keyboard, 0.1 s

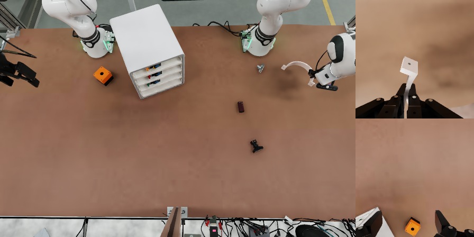R -515 544 316, 0 100 -2, -100 0 6, 84. L 735 951 579, 11 92 37, -97 2 24, 8. Camera 1049, -2 94 33, 100 2 0

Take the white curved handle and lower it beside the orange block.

R> d4 f2 L> a7 r4 s2 x8
